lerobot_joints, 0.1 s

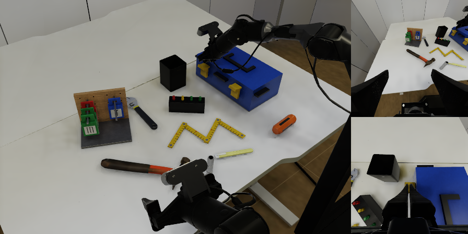R joints 18 130 -107 -17 35 26, 568 -145 124, 64 5 -77, 7 -100 -1, 0. L joints 0 -1 -28 1 64 3, 102 313 228, 85 2 -53, -1 -100 -7, 100. Camera -230 524 803, 61 -41 -68, -56 -83 0
{"right_j1.pos": 18.4, "right_j2.pos": 130.0, "right_j3.pos": -107.1, "right_j4.pos": -17.0, "right_j5.pos": 35.4, "right_j6.pos": 25.9, "right_grip.pos": 0, "left_j1.pos": -0.2, "left_j2.pos": -1.4, "left_j3.pos": -27.8, "left_j4.pos": 1.5, "left_j5.pos": 64.5, "left_j6.pos": 3.3, "left_grip.pos": 100}

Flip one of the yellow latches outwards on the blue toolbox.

{"right_j1.pos": 18.5, "right_j2.pos": 130.3, "right_j3.pos": -107.9, "right_j4.pos": -17.8, "right_j5.pos": 34.3, "right_j6.pos": 26.3, "right_grip.pos": 0, "left_j1.pos": -0.2, "left_j2.pos": -1.4, "left_j3.pos": -27.8, "left_j4.pos": 1.5, "left_j5.pos": 64.5, "left_j6.pos": 3.3, "left_grip.pos": 100}
